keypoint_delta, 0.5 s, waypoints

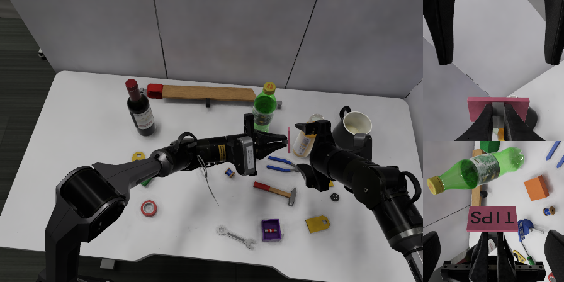R 199 657 325, -31 69 66, 8 71 -70, 87. L 158 692 356, 99 4 16, 9 71 -70, 10. Camera 938, 0 89 46, 100 0 0

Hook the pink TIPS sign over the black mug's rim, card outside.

R483534533498503496500497503 L500500500499493507501507493
